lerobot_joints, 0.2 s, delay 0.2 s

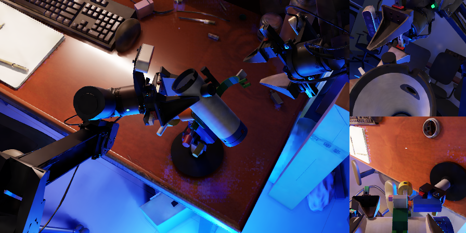R joints 10 114 134 -79 -34 47, 431 -135 281, 31 62 -72, -35 -63 -69, 57. L joints -21 114 69 77 64 -53, 387 -12 275, 4 -97 22, -91 5 42, 56. Camera 2 -4 879, 48 4 -88, 2 -100 -3
{"right_j1.pos": 9.8, "right_j2.pos": 114.0, "right_j3.pos": 133.7, "right_j4.pos": -79.0, "right_j5.pos": -33.8, "right_j6.pos": 46.6, "right_grip.pos": 65, "left_j1.pos": -21.1, "left_j2.pos": 114.0, "left_j3.pos": 68.9, "left_j4.pos": 77.3, "left_j5.pos": 63.5, "left_j6.pos": -52.9, "left_grip.pos": 63}

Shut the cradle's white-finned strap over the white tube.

{"right_j1.pos": 11.5, "right_j2.pos": 114.2, "right_j3.pos": 130.6, "right_j4.pos": -76.0, "right_j5.pos": -32.5, "right_j6.pos": 47.8, "right_grip.pos": 36, "left_j1.pos": -20.6, "left_j2.pos": 114.7, "left_j3.pos": 68.8, "left_j4.pos": 78.5, "left_j5.pos": 64.0, "left_j6.pos": -53.5, "left_grip.pos": 18}
